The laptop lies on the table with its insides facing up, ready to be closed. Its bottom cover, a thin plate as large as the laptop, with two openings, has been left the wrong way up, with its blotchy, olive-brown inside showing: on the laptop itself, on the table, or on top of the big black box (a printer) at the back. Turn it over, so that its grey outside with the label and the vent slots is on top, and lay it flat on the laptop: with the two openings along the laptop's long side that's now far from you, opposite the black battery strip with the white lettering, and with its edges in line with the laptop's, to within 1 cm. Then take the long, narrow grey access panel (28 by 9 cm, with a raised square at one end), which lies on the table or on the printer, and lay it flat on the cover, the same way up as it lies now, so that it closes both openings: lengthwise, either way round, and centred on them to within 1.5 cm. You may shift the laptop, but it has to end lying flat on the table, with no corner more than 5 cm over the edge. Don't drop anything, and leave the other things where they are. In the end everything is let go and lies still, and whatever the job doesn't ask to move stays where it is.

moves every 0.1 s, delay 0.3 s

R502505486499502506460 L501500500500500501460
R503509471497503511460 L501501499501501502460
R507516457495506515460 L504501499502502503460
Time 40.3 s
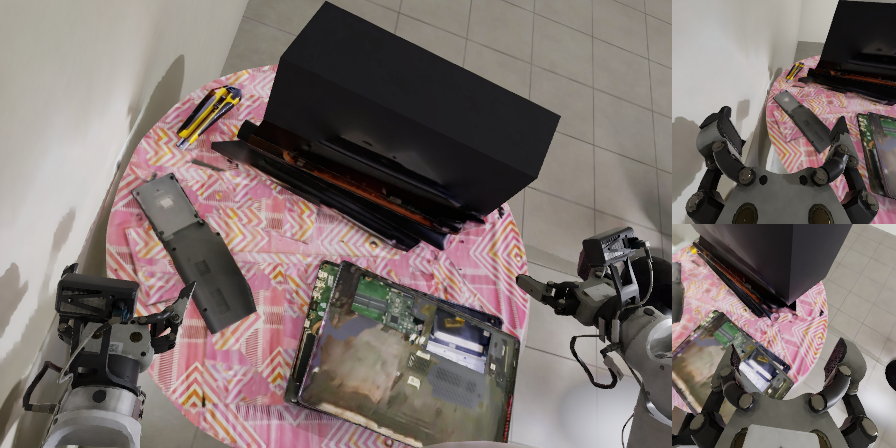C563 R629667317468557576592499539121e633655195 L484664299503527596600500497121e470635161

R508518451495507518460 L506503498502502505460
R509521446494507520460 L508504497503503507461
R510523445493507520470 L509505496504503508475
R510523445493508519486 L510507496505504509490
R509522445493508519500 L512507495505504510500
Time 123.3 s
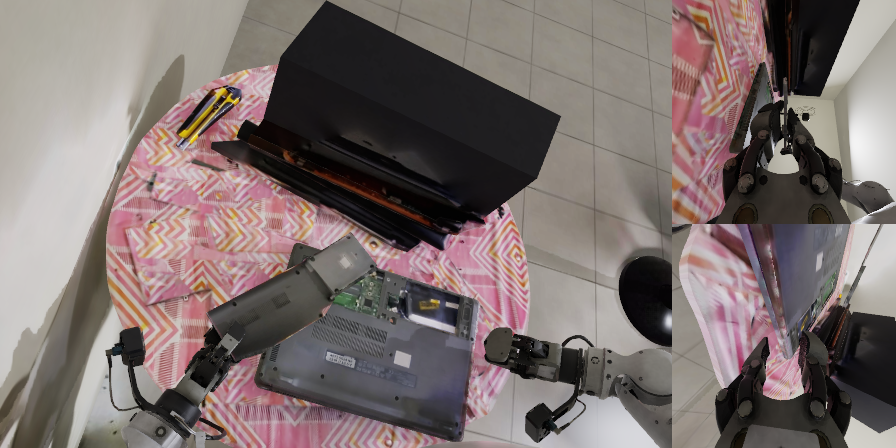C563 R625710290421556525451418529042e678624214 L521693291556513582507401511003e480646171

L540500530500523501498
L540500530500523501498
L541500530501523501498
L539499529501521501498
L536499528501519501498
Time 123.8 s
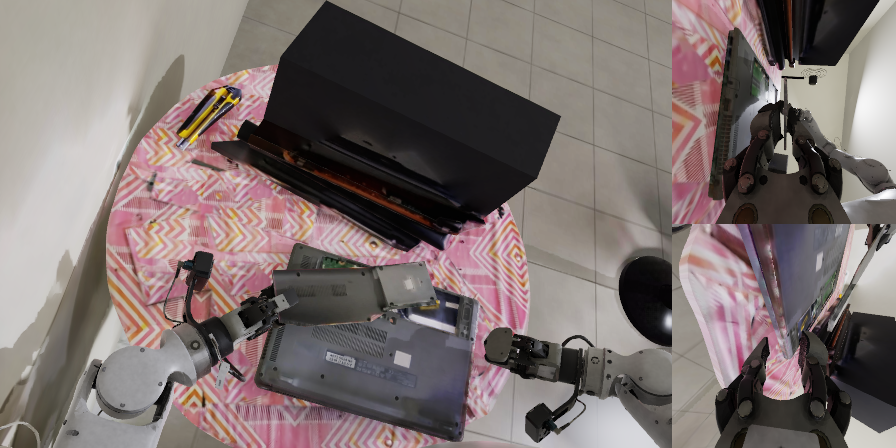C563 R625710290421556525451418529042e678624214 L541694304584515552513401508003e475655199

L531499523500516500498
L526499520500514500498
L515499512500507500498
L506497507
hold
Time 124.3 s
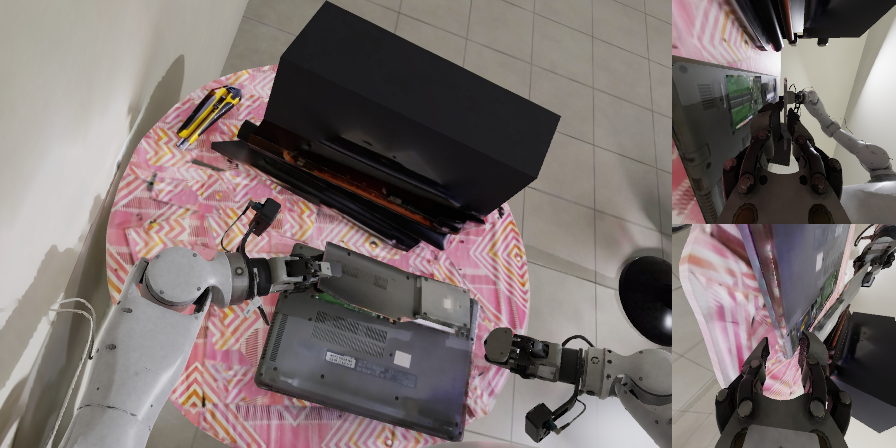C563 R625710290421556525451418529042e678624214 L558695315597516520516401502003e480655230

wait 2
R501492502 L501504502500500502498
R501485504500500499500 L500509502500500503498
R498482511500500496500 L500511502500500503498
R494483517499499494500 L501510502
R489485522499498494500 L501505501
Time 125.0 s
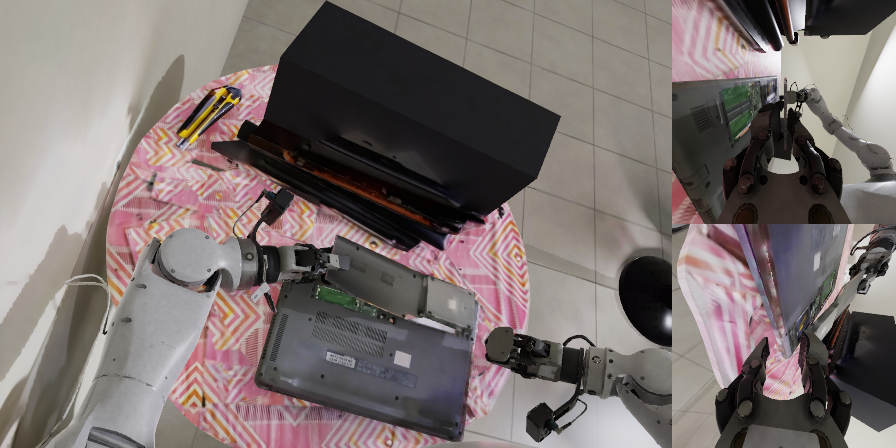C563 R626708291421556525452418530042e679623214 L560696318597518516518402501003e483653237

R487488525500498493500
R484491524500498494500
R483492521500499495500
R488494515501499497500
R487496510501499498500
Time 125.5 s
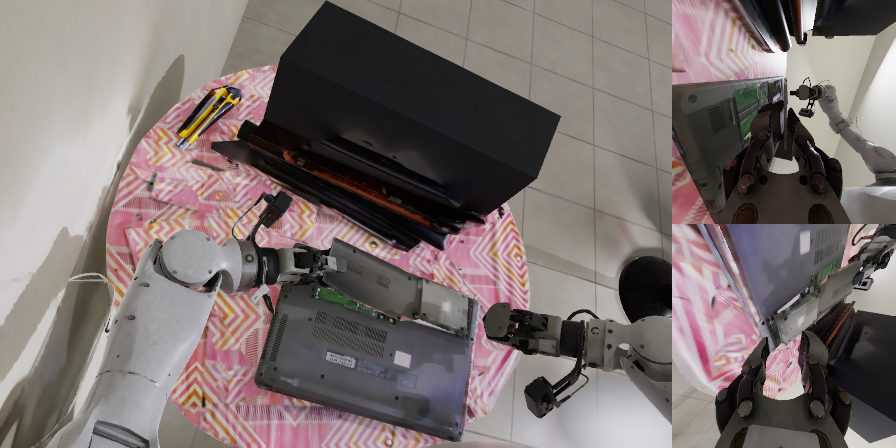C563 R621702300427564523443424531042e681620219 L560699318597520516520402501003e484653239

R487499507
R485498506500500499500
R488499505
R492499503
R495501502500500499500
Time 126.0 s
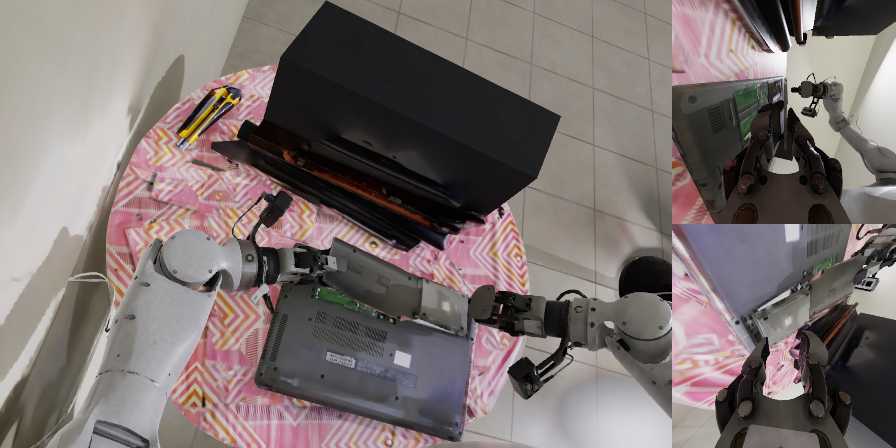C563 R615701305430568522439427531042e680622223 L560699318597520516520402501003e484653239

R495503501
R493502502
R493503502
R494503502
R496503501
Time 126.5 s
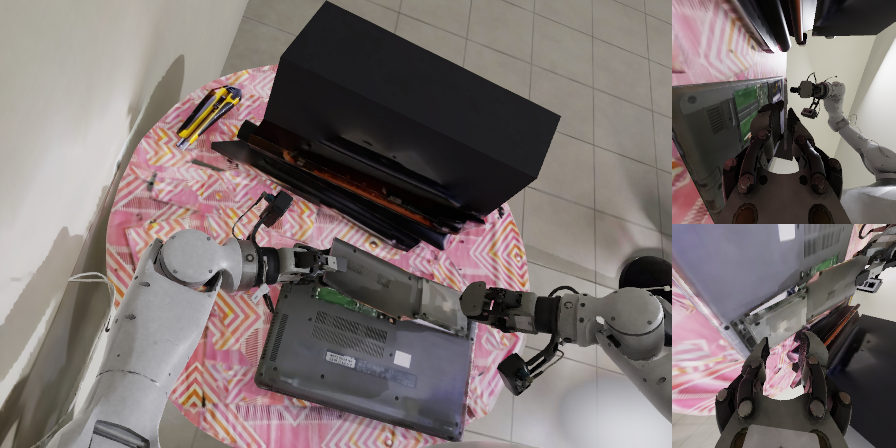C563 R612701306431569522437428531042e679624224 L560699318597520516520402501003e484653239

R498501501
hold
hold
hold
hold
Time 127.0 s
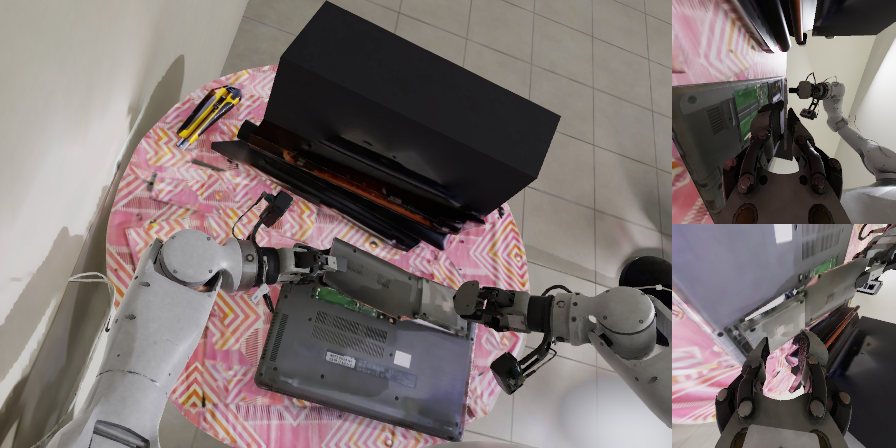C563 R610702307431569522438428531042e678626224 L560699318597520516520402501003e484653239

R500502500
R500505500
R500507500
R500507500
R500505500
R500504498
R500503497
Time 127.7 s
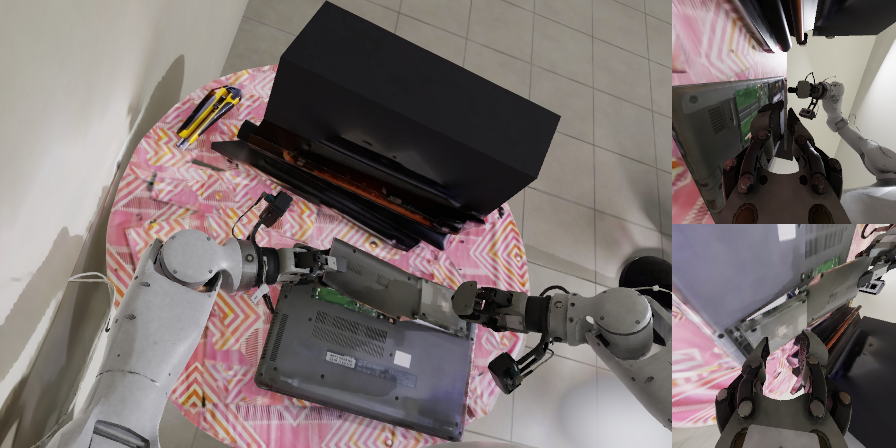C563 R610703307431569522438428530042e678627225 L560699318597520516520402501003e484653239

R500503497
R500503497
R500502497
R500502497
R501502497
R501502497
R500502497
R500502497
R500501497
R500501497
R500501497
R500502497
R501502497
R501502497
R500502498
R500502498
R500502498
R501502498 L500502500502500504532
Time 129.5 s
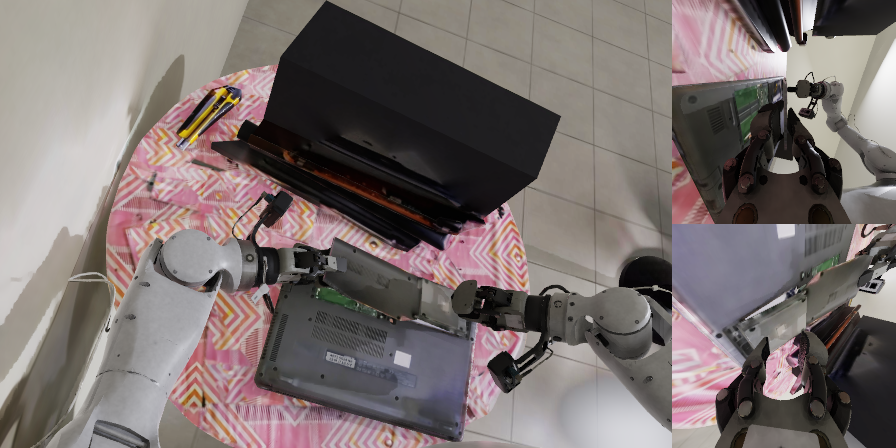C563 R610703307431569523438428530041e677628225 L560699318597520516520402501003e484653239

R501502498 L500504500503500508532
L499509497504501512524
L498513495504501514506
R500501499 L499512496504501515500
R500502500 L499512496504501515500
L499511496504501513500
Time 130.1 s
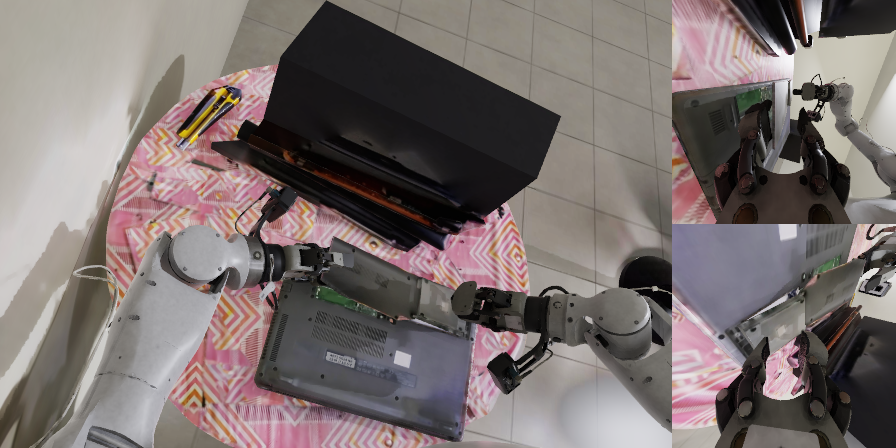C563 R610704307431569522438428531041e677628225 L560699319594530518531405497033e482653237

L498511496503501512500
R500502500 L492508498501501507500
L485504500
L476504504
L470504507
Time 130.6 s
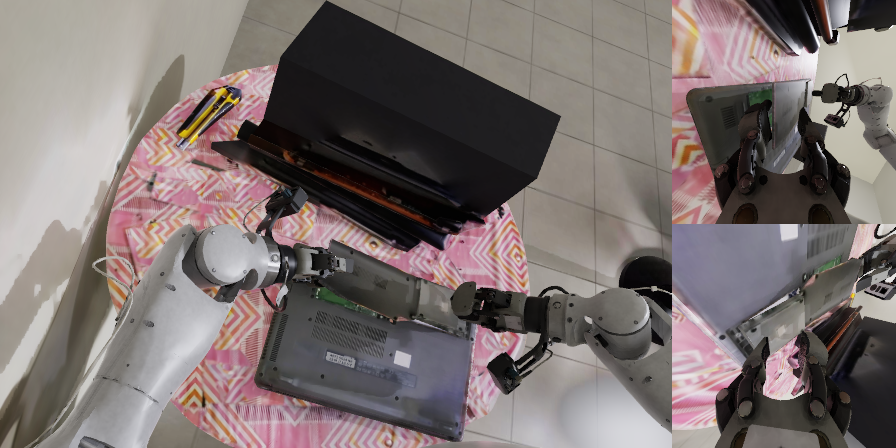C563 R610704307431569522438428531041e677628225 L560703319585548519551414492034e478653235

L471501507
L475499506
L480498504
R500500500 L487500503
R500501500 L487493503
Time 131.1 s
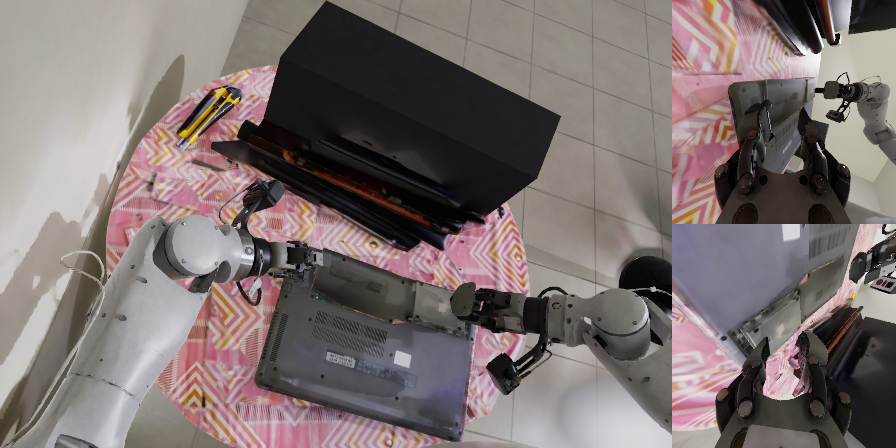C563 R610705307431569522437428531041e677628225 L550703320585549518551414492034e474652236

L483486503
L486491503
L493499501
R500501500 L497504499
L497504499
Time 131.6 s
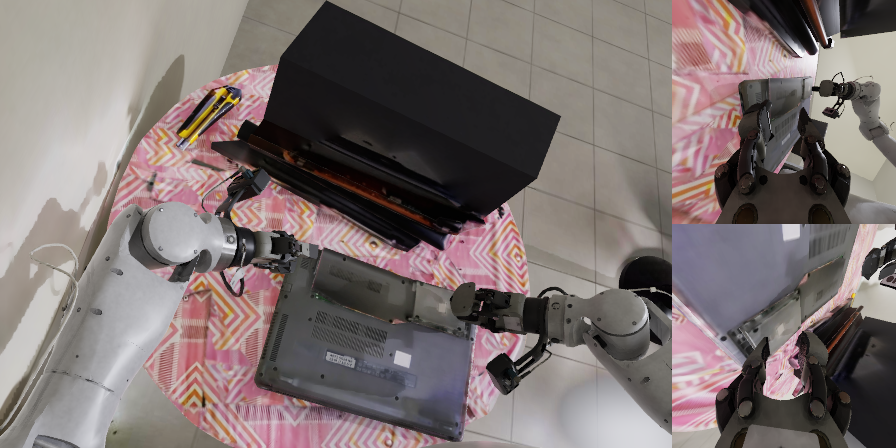C563 R610705307431569522438428531041e677628225 L544698322585549519551414492034e471650236

L497505499
L497505499
L497505499
L497504499
L497504499
L497503499
L497503499
L497503499
L498503499
L498503499
L499503499
R500500500 L499502499
hold
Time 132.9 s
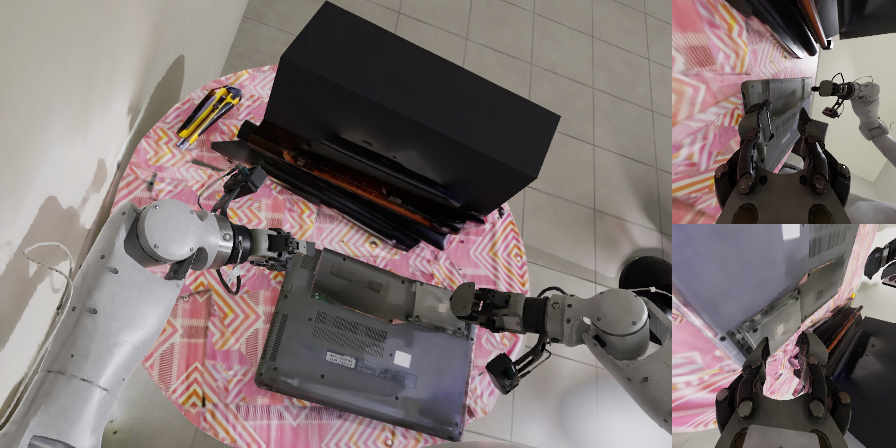C563 R610705307431569522438428531041e677628225 L543697322585549519551415492034e470650235

L499502499
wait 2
R503486499 L500489501500501496500
R507473498 L500477503501502490500
R521463497 L499471507501501488500
R533461494 L499472508501501489500
R543468491 L500482505501501493500
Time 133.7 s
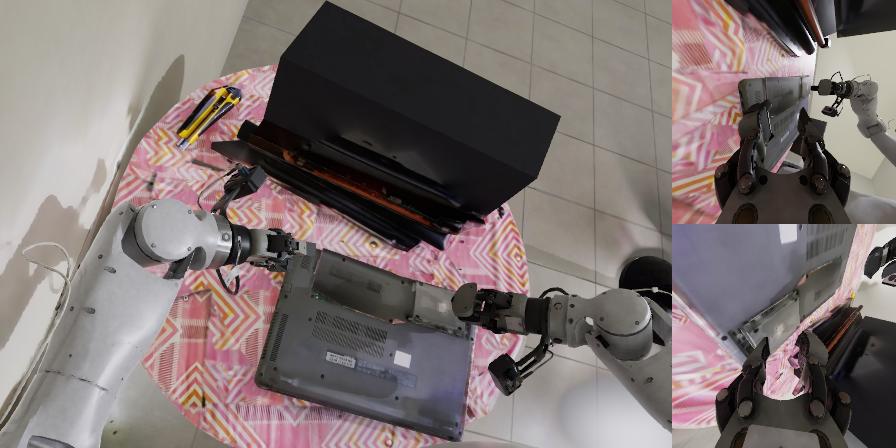C563 R610702306431569522438428532041e678626224 L543695322587546517548413491034e470650236

R545475488 L500494503
R543483489
R538486493 L501498501
R521492497 L501498501
R507496501 L501498501
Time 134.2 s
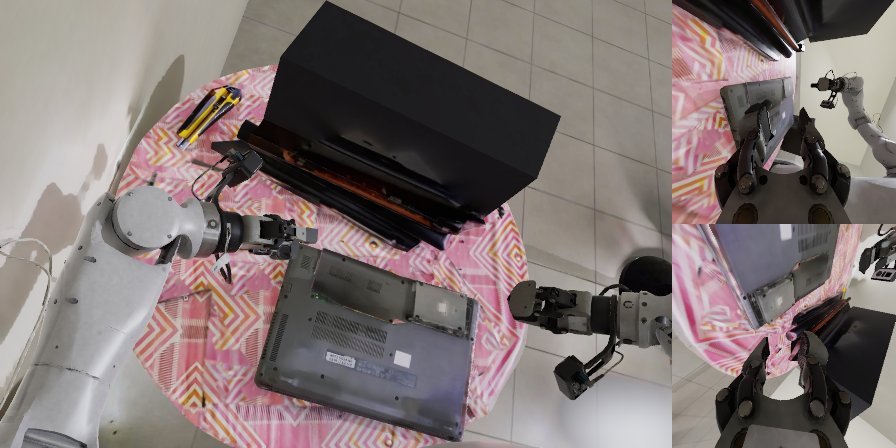C563 R628687303431569521437428530041e683613218 L542687323592535517537408489034e470650237

R500497501 L501498501
R499497501 L501498501
R499497501
R499498501
R499498501
R499497501
R499497501
R499498501
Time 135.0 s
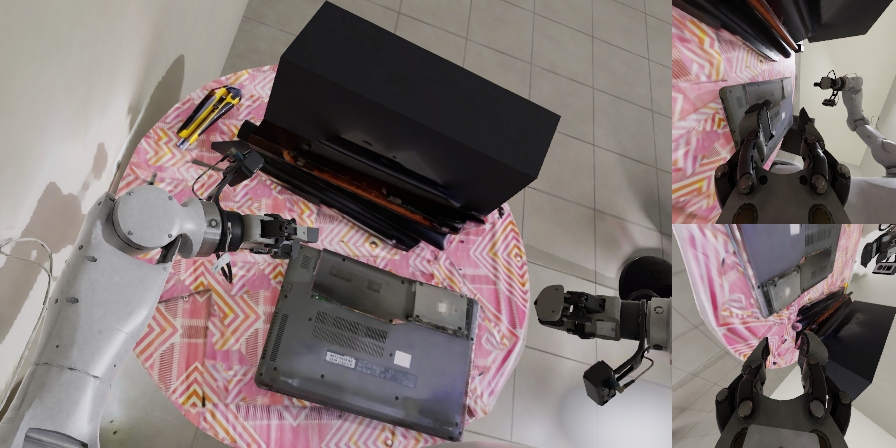C563 R636684302431569522438428531041e683613214 L542686324592535517537408489034e470650237

R499498501
R499498501
R499498501
R499498501
R499498501
R499498501
R499498501
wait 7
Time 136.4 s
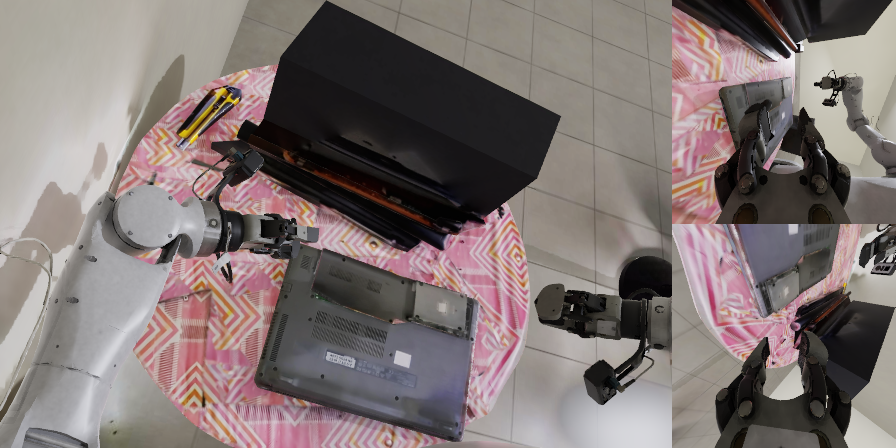C563 R635684302431569522438428531041e683613214 L542686324592535517537408489034e470650237

hold
hold
hold
hold
hold
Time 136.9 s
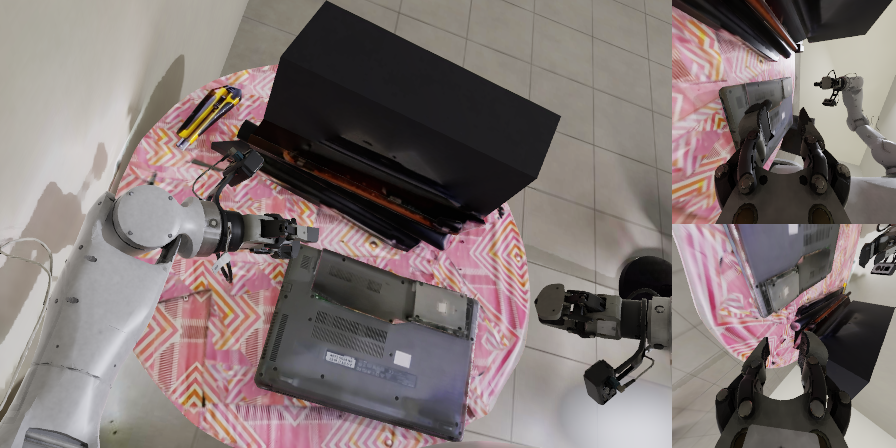C563 R635684302431569522438428531041e683613214 L542686324592535517537408489034e470650237

hold
hold
hold
hold
hold
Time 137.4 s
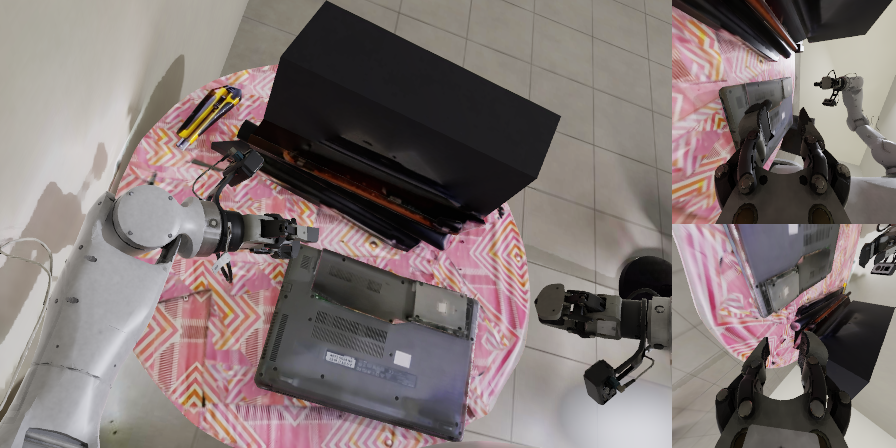C563 R635684302431569522438428531041e683613214 L542686324592535517537408489034e470650237

done
